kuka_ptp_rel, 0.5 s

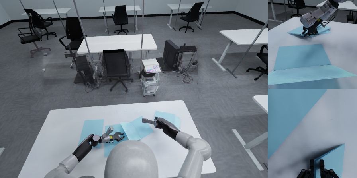R joints 80 36 -107 -73 27 37 14, 623 -216 33, 62 1 -78, 77 -15 62, 11. L joints -31 55 57 -87 -46 2 -35, 446 111 59, 36 -83 -42, -91 -42 5, 25. Camera -45 -22 1183, 70 2 -71, 1 -100 -2

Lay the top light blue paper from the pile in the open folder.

R: PTP_REL {A1 3.68, A2 2.84, A3 -1.38, A4 -2.52, A5 -3.76, A6 -4.72, A7 1.27}
R: GRIP(0.0)
L: GRIP(23.9)
